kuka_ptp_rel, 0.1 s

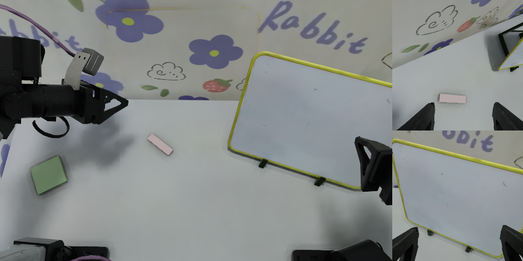R joints 20 38 66 -66 12 10, 190 -277 324, 80 7 -59, 7 -100 -2, 73. L joints -4 79 62 -40 39 8, 322 180 205, 36 -66 -65, -50 -73 46, 50. Camera 53 -2 715, 37 2 -93, 1 -100 -2

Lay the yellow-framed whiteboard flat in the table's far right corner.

R: PTP_REL {A1 3.04, A2 -0.47, A3 -0.44, A4 -0.14, A5 2.28, A6 1.32}
R: GRIP(72.0)
L: PTP_REL {A1 -2.00, A2 3.96, A3 -1.48, A4 8.39, A5 4.11, A6 -1.66}
L: GRIP(46.8)
